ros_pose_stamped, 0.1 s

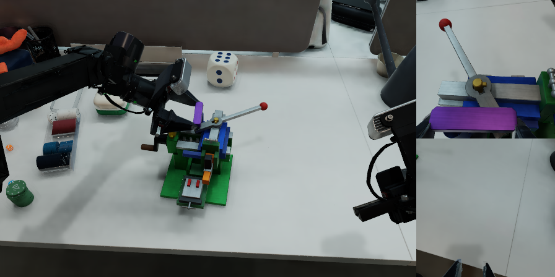R 236 -267 267, 72 1 -70, 28 -92 28, 20. L 460 28 155, 6 -87 -49, -99 0 -12, 62. Camera -32 -36 616, 68 5 -73, 7 -100 0
right_pose: {position: {x: 0.2364, y: -0.2669, z: 0.2671}, orientation: {x: 0.903, y: 0.187, z: 0.381, w: 0.075}}
right_gripper: {position: 0.0204}
left_pose: {position: {x: 0.4605, y: 0.0275, z: 0.1554}, orientation: {x: 0.587, y: -0.631, z: 0.392, w: 0.321}}
left_gripper: {position: 0.0616}

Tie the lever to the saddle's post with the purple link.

right_pose: {position: {x: 0.2362, y: -0.2670, z: 0.2670}, orientation: {x: 0.903, y: 0.187, z: 0.380, w: 0.075}}
right_gripper: {position: 0.0196}
left_pose: {position: {x: 0.4595, y: 0.0275, z: 0.1555}, orientation: {x: 0.587, y: -0.632, z: 0.393, w: 0.319}}
left_gripper: {position: 0.0204}
